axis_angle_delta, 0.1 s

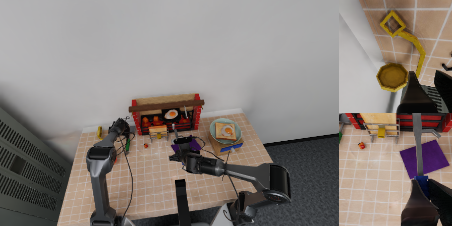R 251 -58 192, 62 9 -78, 12 -99 -3, 18. L 476 364 67, 24 55 -80, -97 8 -23, 31. Camera -121 14 939, 65 -4 -76, -10 -99 -3

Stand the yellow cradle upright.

right position: -0.2 -0.9 -0.2; rotation: -0.29 0.29 -0.91 1.8; gripper: 0.0
left position: 0.1 0.2 -0.1; rotation: 0.71 0.08 -0.70 0.7; gripper: 3.2
